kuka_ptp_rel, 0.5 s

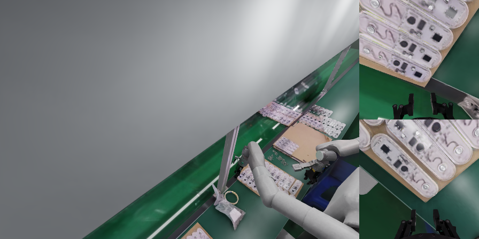R joints 39 91 -81 -130 60 57 0, 185 -336 49, 0 0 -100, 73 -69 0, 31. L joints -70 -5 84 -37 30 -14 -73, 537 -19 48, 15 2 -99, -49 87 -6, 30. Camera 223 781 1139, 59 -52 -62, -66 -75 0

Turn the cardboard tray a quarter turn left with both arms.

R: GRIP(31.4)
L: PTP_REL {A1 -7.81, A2 -0.93, A3 22.22, A4 0.34, A5 -21.52, A6 2.49, A7 6.96}
L: GRIP(31.4)
